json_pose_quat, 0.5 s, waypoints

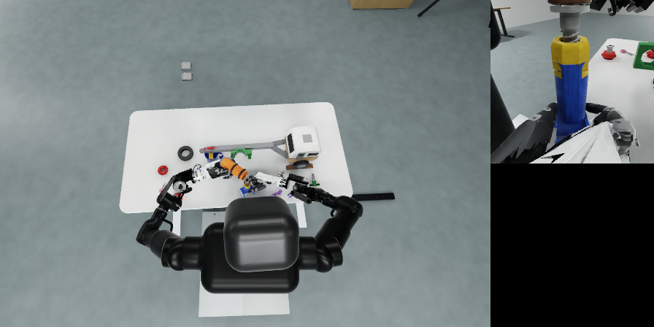R 295 4 78, -47 85 -26, 87 48 0, 31, tips -17 117 200, -17 166 214, -29 117 165, -49 121 160, -70 124 156. L 327 72 298, -20 -64 74, 73 -60 -32, 39, tips 19 100 206, 21 170 209, 30 114 158, 51 119 153, 72 125 149. Camera 2 26 1207, 35 -1 -94, 0 -100 1
{"right": {"position": [0.295, 0.004, 0.078], "rotation": [0.525, -0.402, -0.683, -0.309], "gripper": 0.031, "thumb": [-0.017, 0.117, 0.200], "index": [-0.017, 0.166, 0.214], "middle": [-0.029, 0.117, 0.165], "ring": [-0.049, 0.121, 0.160], "little": [-0.070, 0.124, 0.156]}, "left": {"position": [0.327, 0.072, 0.298], "rotation": [0.351, 0.226, 0.278, -0.865], "gripper": 0.039, "thumb": [0.019, 0.100, 0.206], "index": [0.021, 0.170, 0.209], "middle": [0.030, 0.114, 0.158], "ring": [0.051, 0.119, 0.153], "little": [0.072, 0.125, 0.149]}}

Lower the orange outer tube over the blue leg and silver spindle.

{"right": {"gripper": 0.000}, "left": {"position": [0.312, 0.042, 0.307], "rotation": [0.300, 0.478, 0.307, -0.767], "gripper": 0.000, "thumb": [0.019, 0.099, 0.206], "middle": [0.030, 0.114, 0.157]}}
